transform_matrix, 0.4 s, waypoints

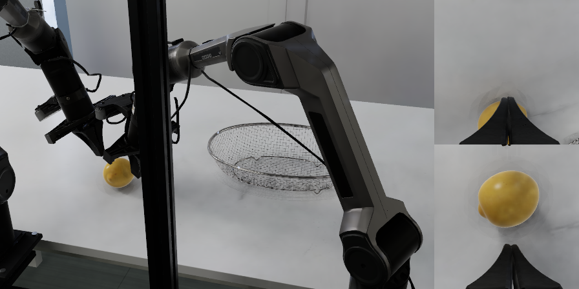R 226 138 57, 11 27 -96, 90 -44 -2, 0. L 277 244 58, 2 -34 -94, 89 -41 17, 0. Camera -574 -240 578, 85 24 -47, 27 -96 0
right matrix: 0.423 0.900 0.105 0.226 0.860 -0.436 0.266 0.138 0.285 -0.022 -0.958 0.057; gripper: 0.000
left matrix: 0.446 0.895 0.025 0.277 0.846 -0.413 -0.339 0.244 -0.293 0.172 -0.941 0.058; gripper: 0.000

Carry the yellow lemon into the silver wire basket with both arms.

right matrix: 0.423 0.900 0.105 0.232 0.857 -0.435 0.275 0.148 0.293 -0.026 -0.956 0.019
left matrix: 0.475 0.879 0.044 0.274 0.837 -0.436 -0.330 0.233 -0.271 0.194 -0.943 0.022
